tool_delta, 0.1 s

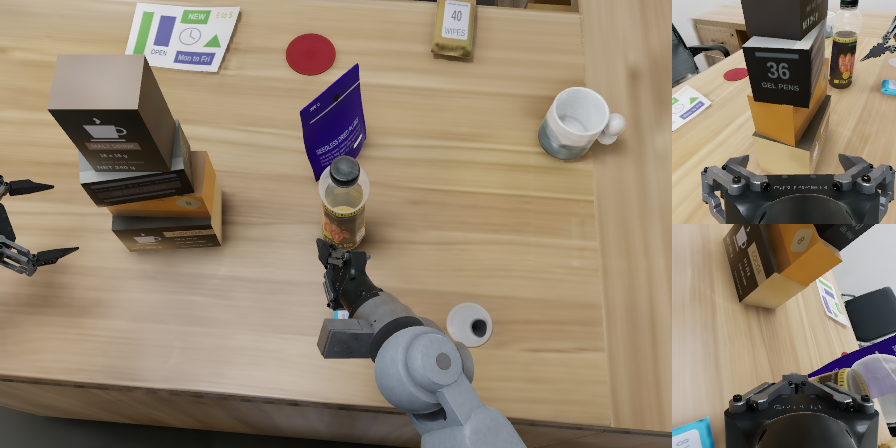R -24 912 338, -40 55 74, 25 -71 66, 0. L -383 870 362, 72 57 41, 45 7 -89, 102. Camera 1017, 0 93 37, 100 0 0

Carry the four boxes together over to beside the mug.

R511498512501500496500 L494498506497499502500
